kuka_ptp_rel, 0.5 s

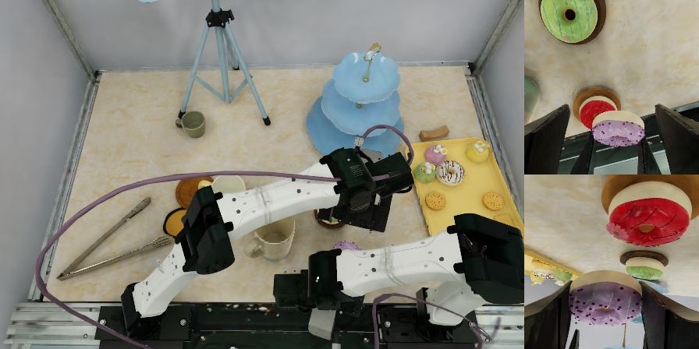R joints 87 87 51 -68 23 -74, 111 -131 86, 36 -23 -91, 31 94 -12, 59. L joints -70 131 131 -75 -14 -52, 188 -143 138, 30 -17 -94, -28 -96 8, 81. Camera -172 9 979, 49 4 -87, 1 -100 -4

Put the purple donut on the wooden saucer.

R: PTP_REL {A1 -0.01, A2 -0.40, A3 -0.12, A4 0.05, A5 0.31, A6 -0.19}
R: GRIP(56.2)
L: PTP_REL {A1 0.01, A2 0.03, A3 0.13, A4 -0.09, A5 0.00, A6 0.01}
L: GRIP(81.5)
